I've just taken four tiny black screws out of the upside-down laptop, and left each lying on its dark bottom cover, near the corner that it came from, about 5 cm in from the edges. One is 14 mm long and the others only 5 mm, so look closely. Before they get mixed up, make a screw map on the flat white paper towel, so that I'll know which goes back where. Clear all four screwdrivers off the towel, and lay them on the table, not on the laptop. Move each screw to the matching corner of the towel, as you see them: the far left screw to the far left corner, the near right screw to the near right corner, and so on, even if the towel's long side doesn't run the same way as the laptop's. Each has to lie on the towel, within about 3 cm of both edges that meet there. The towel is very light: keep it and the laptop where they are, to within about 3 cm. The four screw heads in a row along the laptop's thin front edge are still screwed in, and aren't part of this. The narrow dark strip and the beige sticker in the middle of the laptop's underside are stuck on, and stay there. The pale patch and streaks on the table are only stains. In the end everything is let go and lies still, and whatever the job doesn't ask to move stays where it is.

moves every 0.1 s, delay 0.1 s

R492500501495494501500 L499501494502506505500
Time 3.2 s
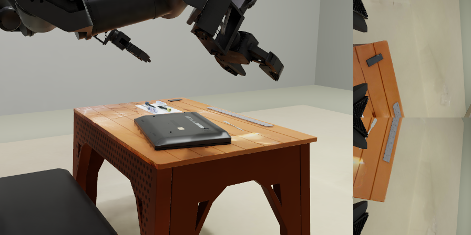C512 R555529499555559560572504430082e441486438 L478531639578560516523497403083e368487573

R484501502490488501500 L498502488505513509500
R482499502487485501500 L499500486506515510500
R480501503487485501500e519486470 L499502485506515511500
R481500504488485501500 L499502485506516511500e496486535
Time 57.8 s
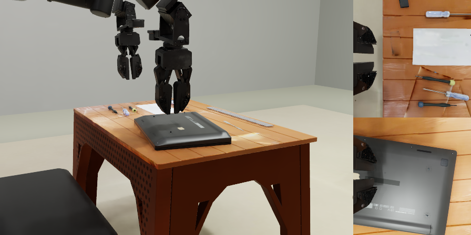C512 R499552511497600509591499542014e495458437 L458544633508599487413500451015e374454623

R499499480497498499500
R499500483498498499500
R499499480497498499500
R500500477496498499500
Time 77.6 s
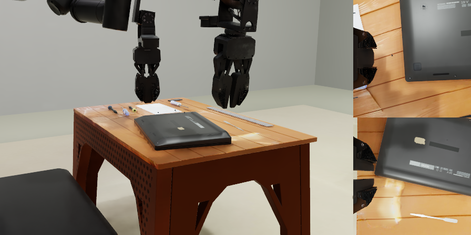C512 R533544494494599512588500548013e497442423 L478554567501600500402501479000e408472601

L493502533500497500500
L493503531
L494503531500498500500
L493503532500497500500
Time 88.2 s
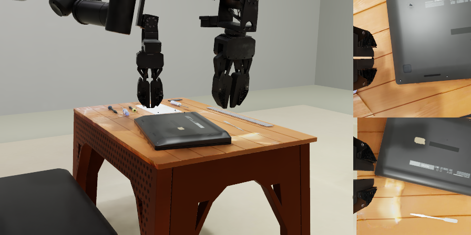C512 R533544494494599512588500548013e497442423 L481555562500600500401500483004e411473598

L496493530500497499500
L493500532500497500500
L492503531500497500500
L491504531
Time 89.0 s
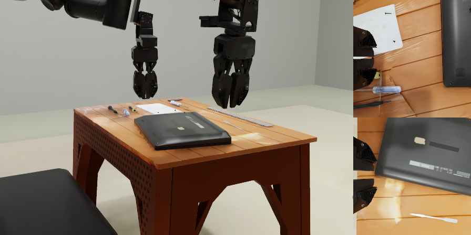C512 R533544494494599512588500548013e497442423 L475554587501600501403501475004e399468610

L493504532500497500500
L492504532500497500500
L492504532500497500500
L494503519
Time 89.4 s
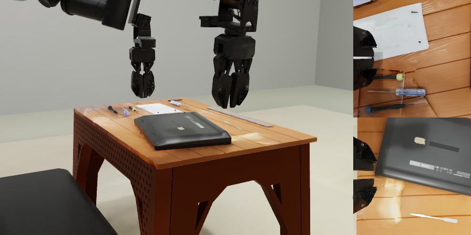C512 R533544494494599512588500548013e497442423 L472556600500600501404501472004e394465615

L495505516
L496507516499499500500
L494507521
L497504511
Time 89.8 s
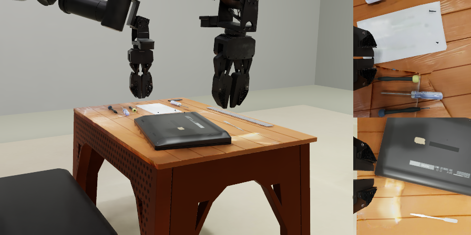C512 R533544494494599512588500548013e497442423 L470557608500600501405501470004e392463616

L498507505500499500500
L499509503
L498510502
L499508501499499500500
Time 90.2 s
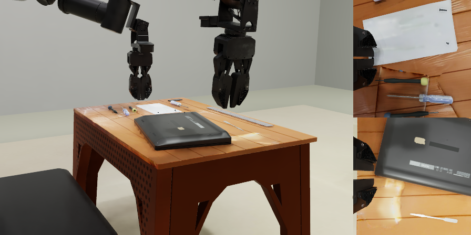C512 R533544494494599512588500548013e497442423 L469560611500600501405501469004e391463617

L499508501
L500508502
L499508501
L499506500
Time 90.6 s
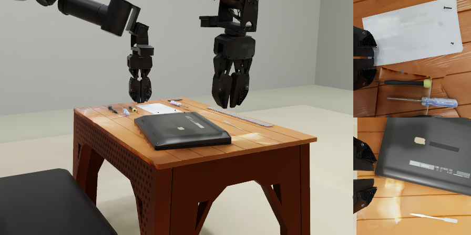C512 R533544494494599512588500548013e497442423 L468563613500600501405501468004e392464616

L500503499
L500501498
L501501498
L501501498
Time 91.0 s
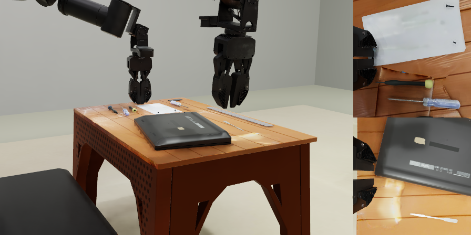C512 R533544494494599512588500548013e497442423 L468564613500600501405500468004e392464616

L501501498
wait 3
L500500500500500500514
L500500500500500500511
L500499500500500500508
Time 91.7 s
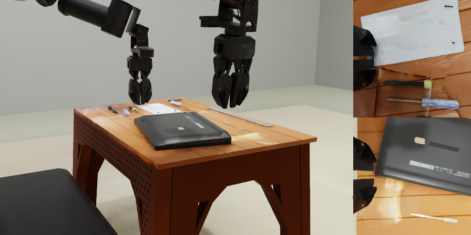C512 R533544494494599512588500548013e497442423 L468564613500600500405500468009e392464616

L500498500
L501489497
L503480494
L511481486500501499500
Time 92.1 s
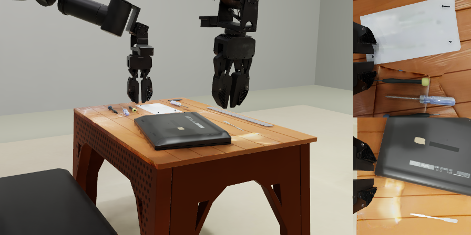C512 R533544494494599512588500548013e497442423 L468562611500600500405500468013e392464616

L516485478
L517491471499502500500
L518495470499503500500
L518496472499503499500
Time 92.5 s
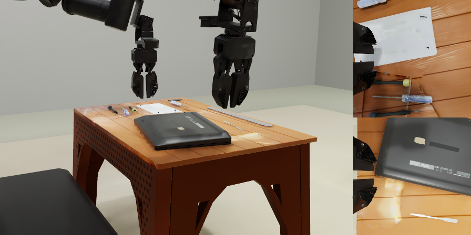C512 R533544494494599512588500548013e497442423 L474557602500600499405500470013e396465614

L517497472
L516497473499502500500
L517497471
L517496473500502500500
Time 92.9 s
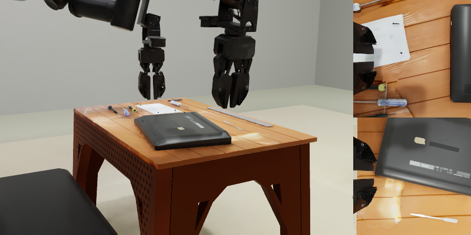C512 R533544494494599512588500548013e497442423 L482555589501600497404500473013e404468608

L517496471499503499500
L517497472
L517497473500502500500
L517497472499503500500
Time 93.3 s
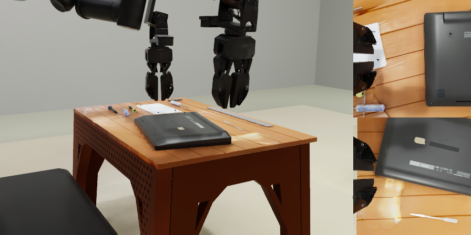C512 R533544494494599512588500548013e497442423 L488554578501600496403500475013e411469603

L518496473
L517496472500502500500
L517496471500503500500
L517497472499502499500
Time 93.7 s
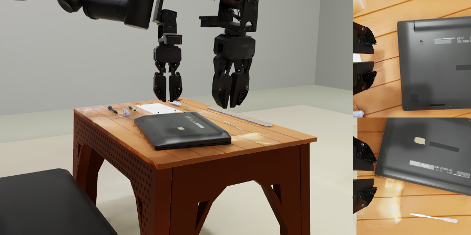C512 R533544494494599512588500548013e497442423 L496553564501600494402500479013e420470595

L517497474499502499500
L510498485
L509498486
L510499485500501500500
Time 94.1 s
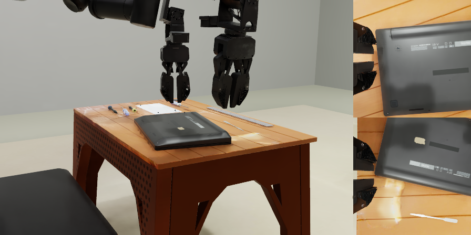C512 R533544494494599512588500548013e497442423 L501552557502600493402500481013e425470590

L511498482
L507499491
L505502494
L505505494500501500500
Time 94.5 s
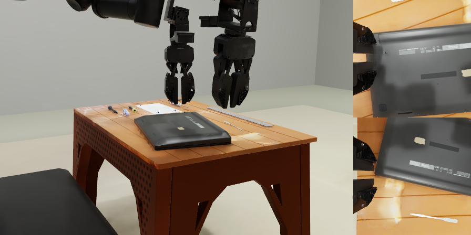C512 R533544494494599512588500548013e497442423 L504552552502600492402500482013e428469585

L504505493
L503504495
L503503496
L503504495500501500500e506495498
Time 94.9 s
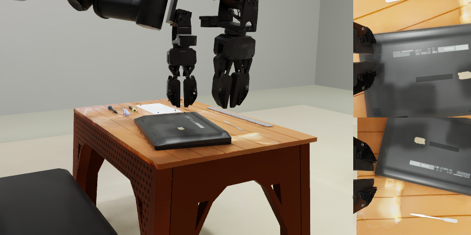C512 R533544494494599512588500548013e497442423 L506554549502600492401500483013e430469582

L503504495e506495499
L503501499
hold
hold
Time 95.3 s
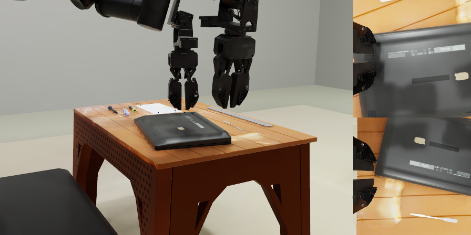C512 R533544494494599512588500548013e497442423 L507556547501600492401500484013e432468581

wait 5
L502502500
L503504499
L502504499
L501503500
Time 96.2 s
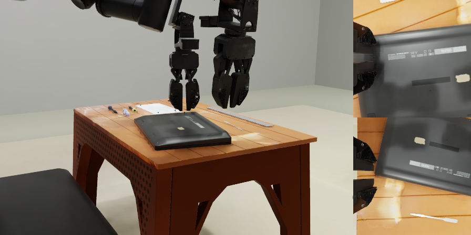C512 R533544494494599512588500548013e497442423 L507557547502600492401500484013e432468580

L500503500
L500503500
L499503499
L499503499
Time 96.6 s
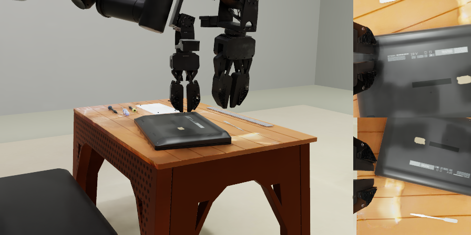C512 R533544494494599512588500548013e497442423 L508558548502600493401501484013e433468580

L499503499e503496503
L499503499e503496503
L500500500
hold
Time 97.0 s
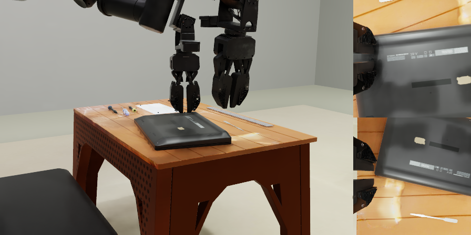C512 R533544494494599512588500548013e497442423 L508558548501600492401500484013e434467580

L500499500
hold
hold
hold
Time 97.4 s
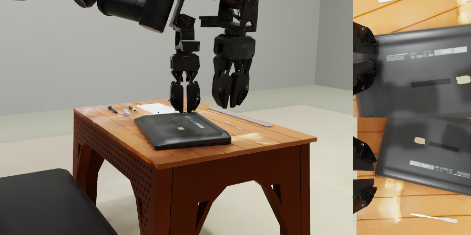C512 R533544494494599512588500548013e497442423 L508558547502600492401500484013e434467580

hold
L499500501500500500495
L499500501500500500495
L499501501500500500493
L500501500500500500494
L500500500500500500495
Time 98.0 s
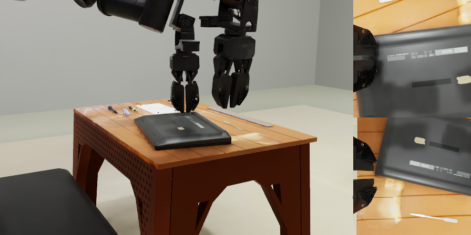C512 R533544494494599512588500548013e497442423 L508558548502600492401500484003e434467581

hold
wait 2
L500497499500500500504
L500493499
L500495501
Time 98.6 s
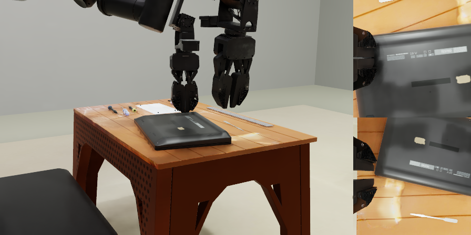C512 R533544494494599512588500548013e497442423 L508557547502600492401500484003e434467581

L501498502
hold
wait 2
L499492507500499500500
L497485513501498500500
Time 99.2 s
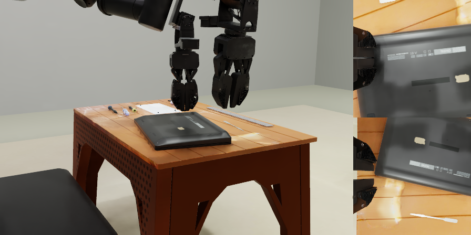C512 R533544494494599512588500548013e497442423 L507555548501600492401500484003e433466583

L495488524
L492495530501498500500
L490500535
L490501533501498500500
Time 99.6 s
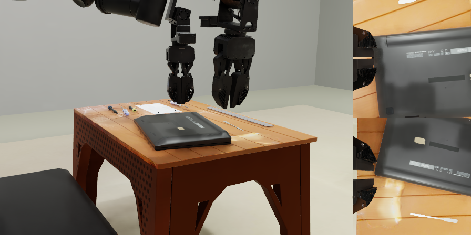C512 R533544494494599512588500548013e497442423 L504553558501600494402500481003e430466590

L489502532501498500500
L489504531500498501500
L489504531500498501500
L489503532501497500500
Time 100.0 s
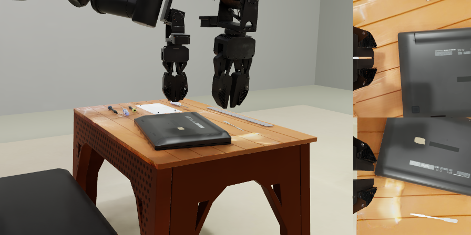C512 R533544494494599512588500548013e497442423 L500553571501600495402500478003e424465598

L489503532
L489503531500498500500
L489503532501498500500
L489503531501498500500
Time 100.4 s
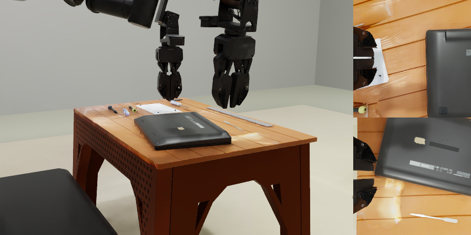C512 R533544494494599512588500548013e497442423 L495555584501600496403500475003e418464605

L489503531500498501500
L489503532500498501500
L490503534501497500500
L489503533501497500500
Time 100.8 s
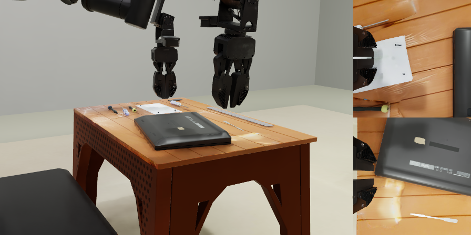C512 R533544494494599512588500548013e497442423 L490556599501600498404500472003e412462611

L488503532
L489503532501498500500
L493502520
L494504516500498501500
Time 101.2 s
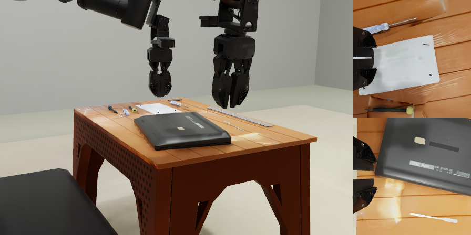C512 R533544494494599512588500548013e497442423 L486556610501600499405500470003e408460614

L494506516
L493505520501498500500
L496503512
L497507506
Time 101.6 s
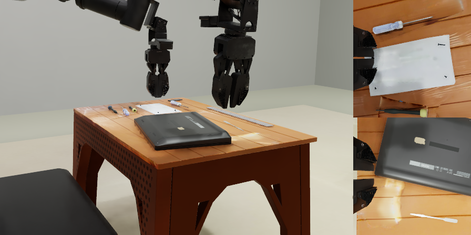C512 R533544494494599512588500548013e497442423 L484558616500600500405500468003e406460615

L498509505
L498510503
L499508501
L499508501
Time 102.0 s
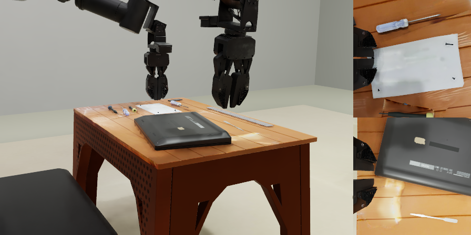C512 R533544494494599512588500548013e497442423 L483561619500600500405500468003e406460615

L499508502
L498507501
L498506500500499500500
L499504499
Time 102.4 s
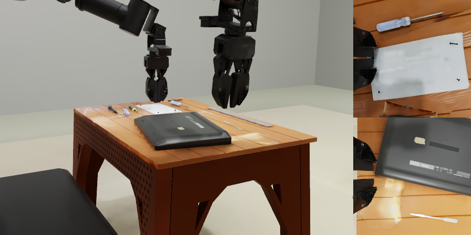C512 R533544494494599512588500548013e497442423 L483564620500600500405501468003e407461614

L500502498
hold
hold
L500501499500500500527
L500501500500500500527
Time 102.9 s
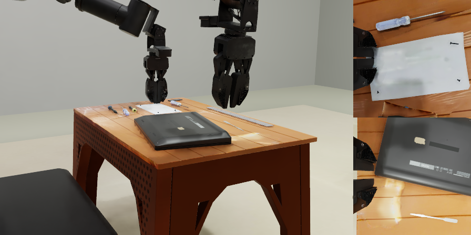C512 R533544494494599512588500548013e497442423 L483564620500600500406501467005e407461614

L499499500500500500522
L499498500500500500509
L498490501
L497482503
